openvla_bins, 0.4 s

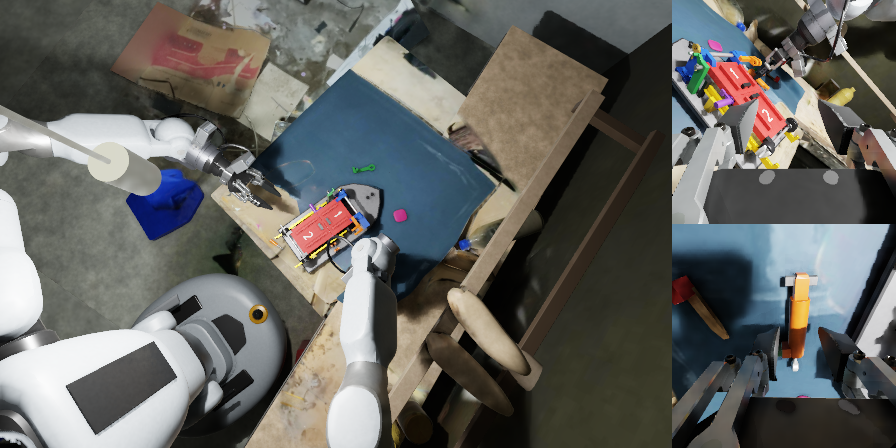R 108 91 1061, 8 3 100, -71 -70 8, 39. L -166 -62 922, 82 54 17, -26 63 -73, 59. Camera 1087, 0 -13 -99

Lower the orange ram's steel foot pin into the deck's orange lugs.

129 128 136 129 127 128 97 128 128 128 128 128 128 154
